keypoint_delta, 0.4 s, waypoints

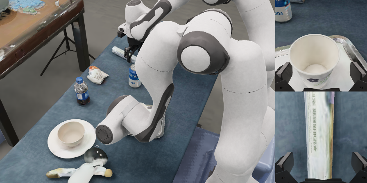R -12 1003 1287, 1 100 0, 63 -1 78, 85. L 9 963 832, 36 56 75, 91 -2 -42, 85. Camera 1035, 0 70 71, 100 0 0

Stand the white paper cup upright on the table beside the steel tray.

R493508500499500501500500500 L501519514495506498495501499
